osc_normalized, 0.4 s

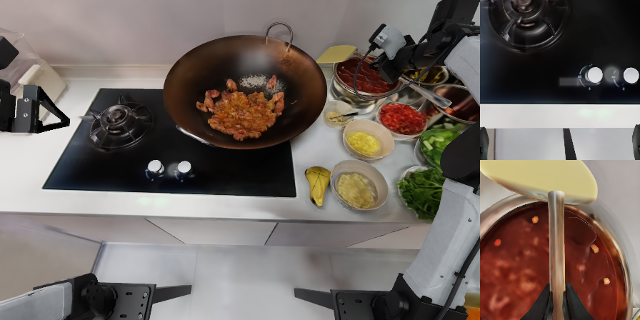R 624 -388 166, 73 22 -65, 62 -60 50, 9. L 276 357 298, 47 0 -88, 1 -100 0, 98. Camera 54 -2 549, 51 3 -86, 3 -100 -1

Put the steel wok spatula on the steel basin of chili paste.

[-0.007, 0.004, -0.101, 0.000, -0.003, 0.010, 1.00, 0.000, 0.000, 0.000, 0.000, 0.000, 0.000, -1.00]
